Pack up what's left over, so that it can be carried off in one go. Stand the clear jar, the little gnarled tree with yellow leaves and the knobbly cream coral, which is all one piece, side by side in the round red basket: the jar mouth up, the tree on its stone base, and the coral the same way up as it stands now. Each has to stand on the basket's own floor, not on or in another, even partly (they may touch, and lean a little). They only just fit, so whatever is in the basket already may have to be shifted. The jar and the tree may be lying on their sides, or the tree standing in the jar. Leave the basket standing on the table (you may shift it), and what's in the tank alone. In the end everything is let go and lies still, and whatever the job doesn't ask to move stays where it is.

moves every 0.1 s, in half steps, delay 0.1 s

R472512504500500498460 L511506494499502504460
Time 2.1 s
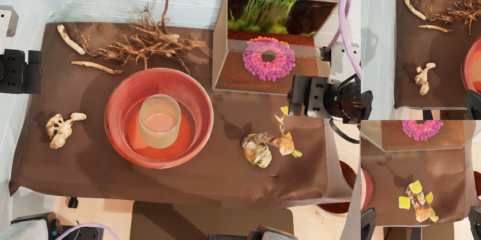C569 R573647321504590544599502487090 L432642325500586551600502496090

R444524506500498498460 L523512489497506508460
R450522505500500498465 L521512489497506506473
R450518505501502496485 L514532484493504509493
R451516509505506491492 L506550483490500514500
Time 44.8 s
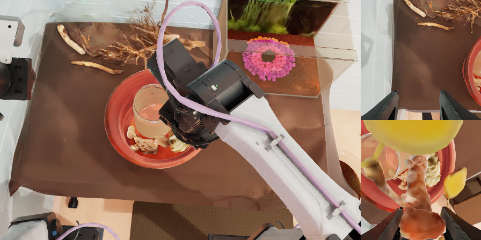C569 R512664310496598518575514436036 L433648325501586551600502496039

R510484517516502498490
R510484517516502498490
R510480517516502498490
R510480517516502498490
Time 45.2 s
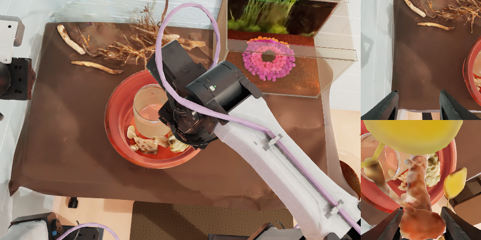C569 R512665310497598518575514436036 L433648325501586551600502496039

R508480515514502498490
R506482511512502500490
R503488508508500501490
R499492506
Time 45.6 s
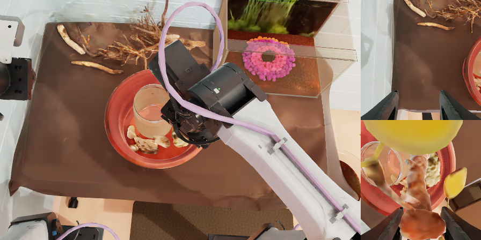C569 R514663312498597523575517436036 L433648325501586551600502496040

R497498505
hold
hold
hold
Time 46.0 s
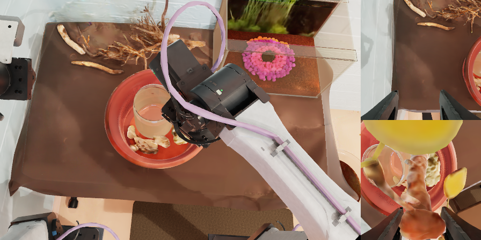C569 R514662312498597525575518436036 L433648325501586551600502496040

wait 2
R496518499500502498490
R495536497501504496490
R495558497501504496490
R499570496499504496490
R502568502
R501560504506504501490
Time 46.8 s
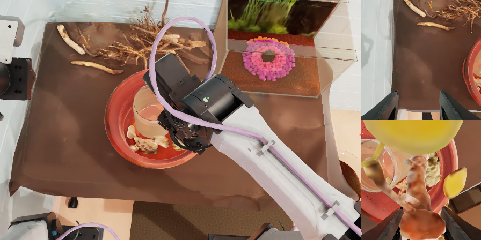C569 R513671311501597523575514436036 L433648325501586551600502496040

R499556506506504503490
R499548506506504503490
R499534506505502503490
R497528506
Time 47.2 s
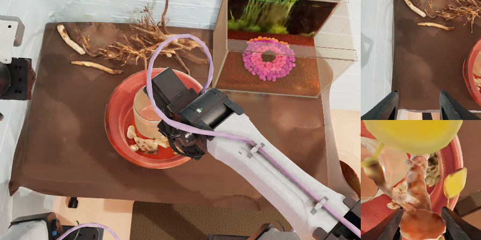C569 R513681311501597524575515436036 L433648325501586551600502496040

R495524507
R497524505
R496524503
R496524503
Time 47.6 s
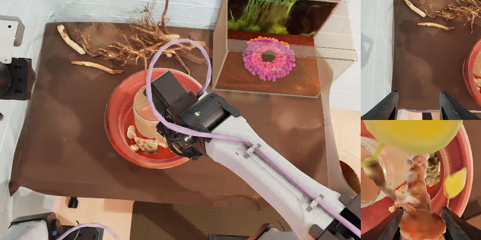C569 R512683312499597526575518436036 L433648325501586551600502496040

R494526503
R498526500
R500532498497502494490
R502534498497502494490
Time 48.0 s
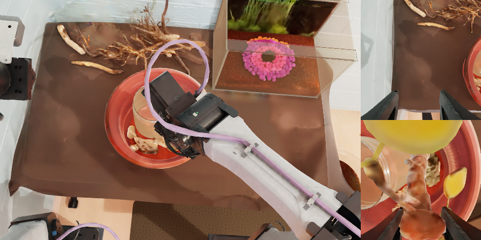C569 R511684313498596527575520436036 L433648325501586551600502496040

R502530498497502494490
R504526497495504497490
R504520497497504496490
R504520497
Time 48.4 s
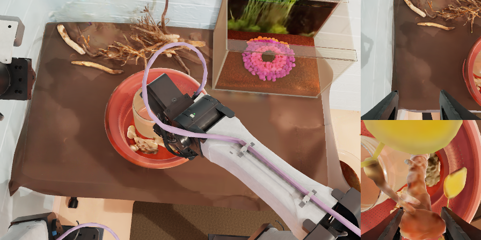C569 R510686313498596527575519436036 L433648325501586551600502496040

R504518497
R504518497
R503516495
R505512495
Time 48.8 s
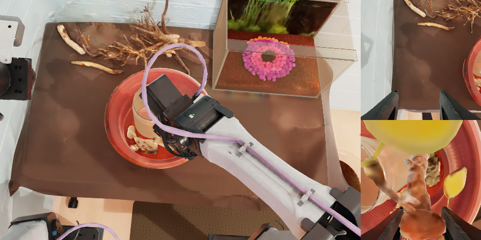C569 R510687313499596527574519436036 L433648325501586551600502496040

R506512497
R506512497
R506512497
R506510497
R506510497
R506510497
R506510497
R506510497
R503510495
R503510495
R506510497
R506510497495500497529
R506510497495500497529
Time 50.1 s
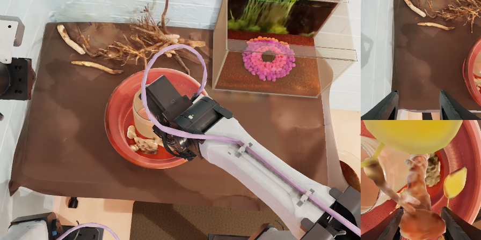C569 R510687313499596527574519435037 L433648325501586551600502496040

R503510495495500497526
R501496496
R504466497
R507448495
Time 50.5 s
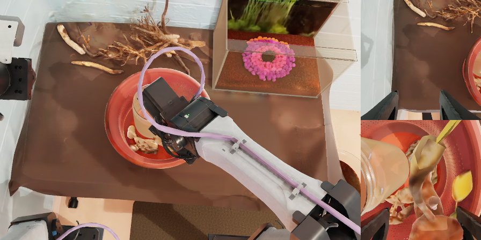C569 R511690313502597525574515435063 L433648325501586551600502496040

R509426493
R511412492
R521416479
R532430465
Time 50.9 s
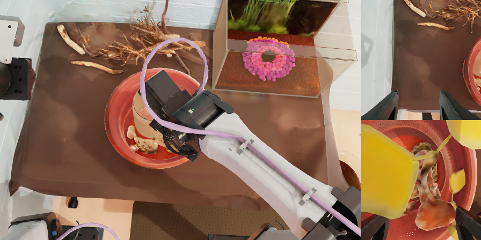C569 R511683313501597526574517435063 L433648325501586551600502496040

R535442457
R533448459
R528452466
R524456470
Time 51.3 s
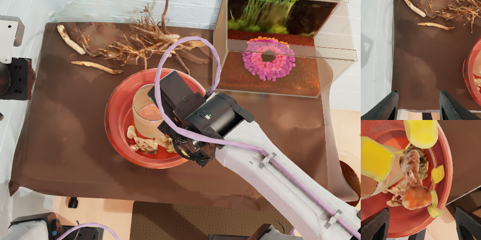C569 R516676308501597526574516434063 L433648325501586551600502496040

R519458475500498502526
R517460477501498504526
R512466482501498504514
R508472487
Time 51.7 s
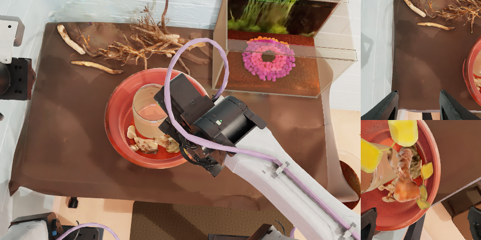C569 R519673305502597525574515434088 L433648325501586551600502496040

R505476491
R501478494
R501476494
R499476494503496504500
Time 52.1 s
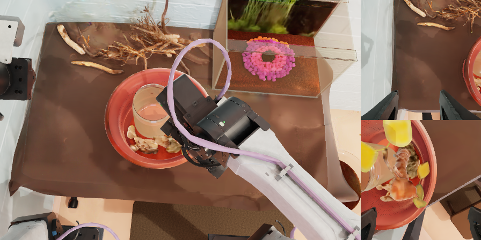C569 R519672305502597525574515434089 L433648325501586551600502496040

R499480496503496504500
R499488496
R499498496
hold
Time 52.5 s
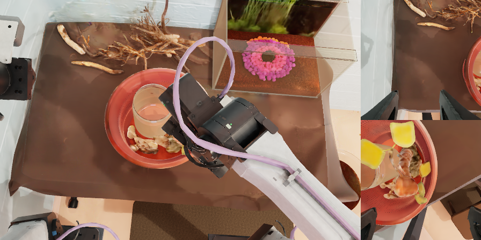C569 R520669304501596526574517435089 L433648325501586551600502496040

hold
hold
hold
R486524514503504508471
